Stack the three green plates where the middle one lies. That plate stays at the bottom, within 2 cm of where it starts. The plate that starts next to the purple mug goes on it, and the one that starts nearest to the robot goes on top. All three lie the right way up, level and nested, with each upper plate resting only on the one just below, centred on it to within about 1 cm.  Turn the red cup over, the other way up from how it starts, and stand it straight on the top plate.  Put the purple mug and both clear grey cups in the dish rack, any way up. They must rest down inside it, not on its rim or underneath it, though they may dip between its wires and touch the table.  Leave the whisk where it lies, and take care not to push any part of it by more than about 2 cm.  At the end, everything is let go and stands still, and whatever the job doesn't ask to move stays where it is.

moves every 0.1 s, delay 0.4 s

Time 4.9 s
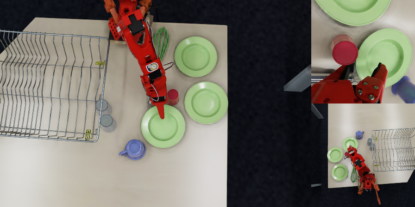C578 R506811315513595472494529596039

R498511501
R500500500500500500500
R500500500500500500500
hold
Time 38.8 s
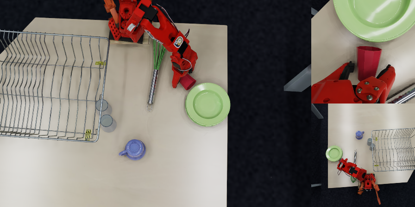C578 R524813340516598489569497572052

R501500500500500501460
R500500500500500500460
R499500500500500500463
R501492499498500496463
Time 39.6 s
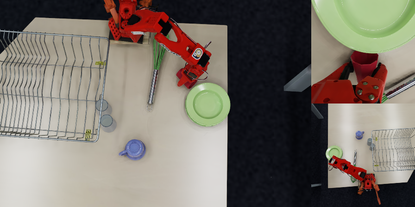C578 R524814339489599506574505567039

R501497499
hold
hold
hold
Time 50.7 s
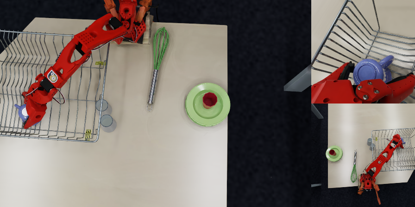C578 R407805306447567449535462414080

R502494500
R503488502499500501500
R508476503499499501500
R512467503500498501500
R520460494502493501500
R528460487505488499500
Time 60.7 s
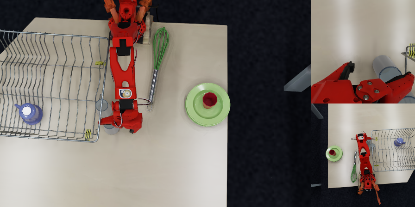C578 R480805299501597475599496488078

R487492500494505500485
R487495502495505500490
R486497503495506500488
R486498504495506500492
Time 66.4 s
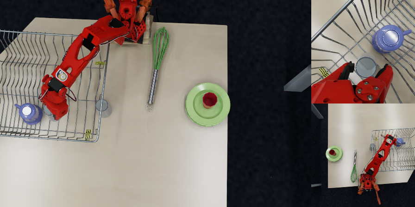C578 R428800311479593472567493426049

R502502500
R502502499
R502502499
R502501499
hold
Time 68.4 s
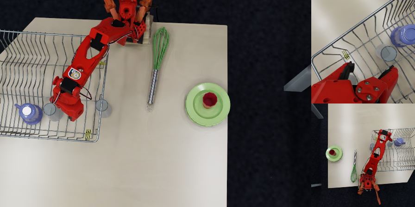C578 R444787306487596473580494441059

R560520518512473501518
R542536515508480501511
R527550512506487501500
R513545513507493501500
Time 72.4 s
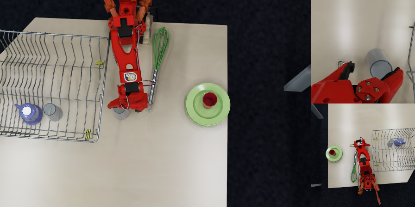C578 R482803313502599484600497493063

R498500500
hold
hold
hold
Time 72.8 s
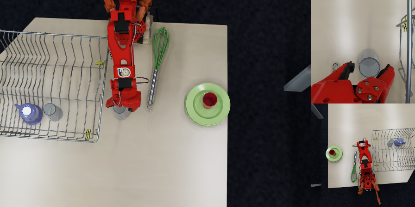C578 R478802313501598478599496486051

hold
R499500499
R498501498
R499501499501501500460
R499500501501501500460
R499500501501500500463
R500500500500500500465
R500493500500500500465
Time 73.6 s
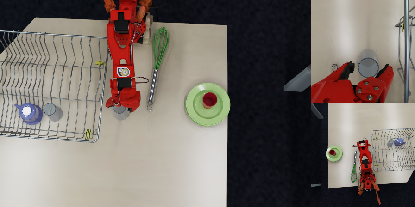C578 R478801313501598478599496486044

R499487500500500500465
R499481498498500500490
R500477496496500500490
R500487498498500500490
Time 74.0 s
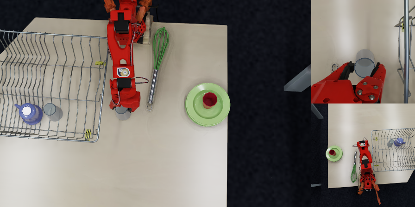C578 R478801313501598478599496485036

R499500502501501500490
R499502502
hold
hold
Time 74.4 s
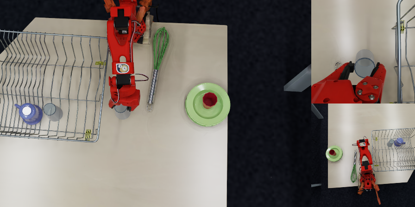C578 R478795312501597476599496485036

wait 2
R500490501
R500481501
R498461498
R495444497497502500490
R481446489490509500490
R468457485486515501490
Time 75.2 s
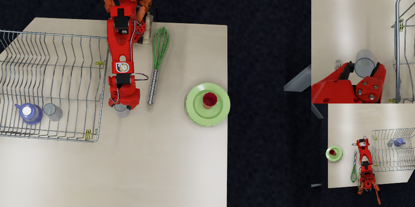C578 R478794313501598479599496485036

R453485487491520501490
R444507487495523501490
R450533494505520499490
R460548498509516497490
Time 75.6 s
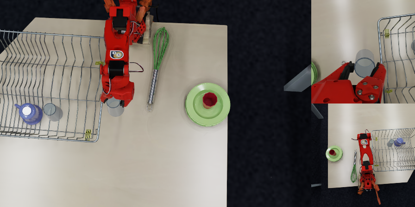C578 R473773311498595469597494477036

R476557502511509496490
R488558502510505496490
R497543503507502497490
R499529503503501499490
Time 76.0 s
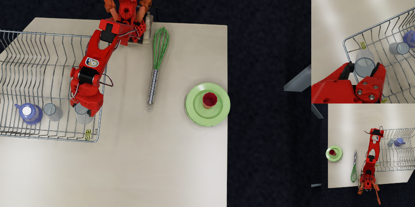C578 R452778307489594469587494451036

R500517502501501499490
R499512504503501499490
R499506501501500500514
R500500498499500501514
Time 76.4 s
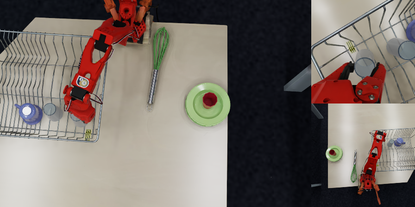C578 R448797307492598480583496445036

R505500497499498500512
R508500494500496500500
R505500496
R502499499499499500500
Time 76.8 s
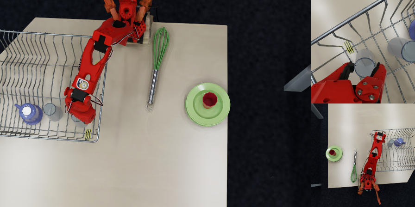C578 R447800307492598481583496444041

R502500500
R502501500
hold
R502499499
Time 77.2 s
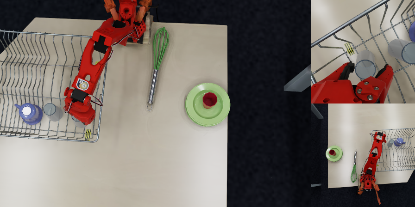C578 R447800307492598480583496444049

R502500499
R502500499
R502499499
R502499499
R502500499
R502499499
R502499499
R502500499
R502500499
R502500499
R502500499
hold
R502499499
R502499499
R502499499
R502499499
R502499499
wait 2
R502500499
R502500499
R503495499
R503489498499498500500
R506479498499497501500
R508471497498497501500
R509466500498497501500
R508463503498497501500
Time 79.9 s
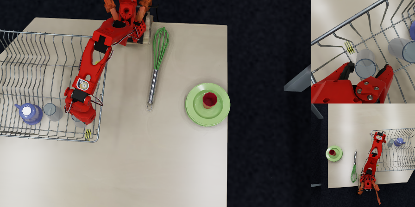C578 R448800307492598481583496444049

R506467503496498501500
R506475502496498502500
R503489501
R500499500500500500500
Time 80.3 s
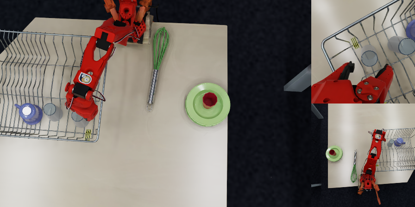C578 R450789308493598480585496447049

hold
hold
hold
hold
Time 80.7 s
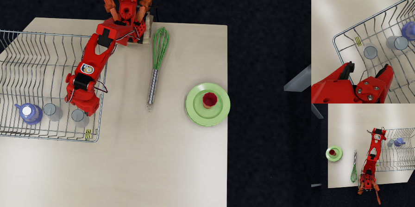C578 R452781309492597477586495449049

hold
hold
hold
hold
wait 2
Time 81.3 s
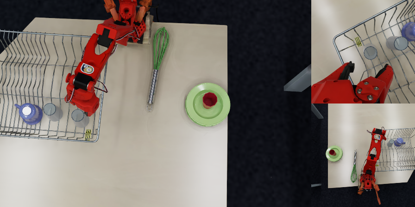C578 R452780308491597476586495449049

hold
hold
hold
hold
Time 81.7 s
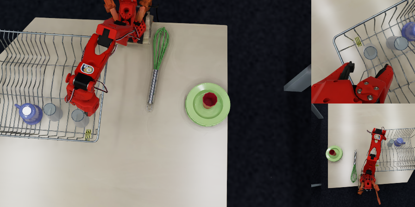C578 R452781309491597476586495449049

done
